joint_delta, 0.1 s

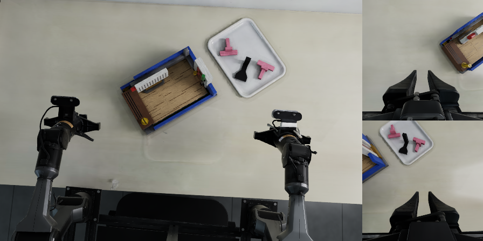R joints -4 74 -47 2 47 -5, 281 -318 156, 39 0 -92, -2 -100 -1, 25. L joints 3 73 -46 -4 46 6, 277 306 158, 40 -1 -92, -2 -100 0, 29. Camera 127 -26 1315, 14 1 -99, 7 -100 0

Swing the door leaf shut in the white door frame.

done
